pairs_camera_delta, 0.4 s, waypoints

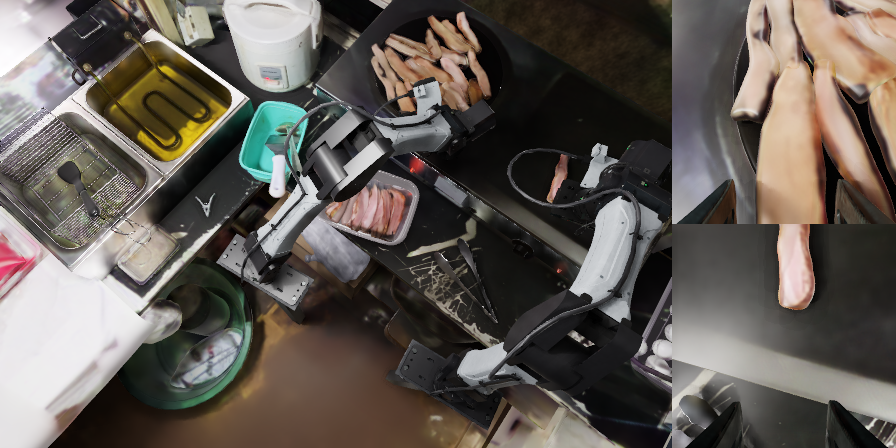R 454 -34 830, 12 -1 99, 93 34 -11, 41. L 178 -263 995, -28 -57 77, 94 -33 10, 48. Camera 1007, 0 -33 -94

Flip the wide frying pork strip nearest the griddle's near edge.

R: position x=+0 y=+0 z=+0 grip=+1 | L: position x=-1 y=+4 z=+17 rotation rx=+0.3 ry=-0.3 rz=-0.9 grip=+1
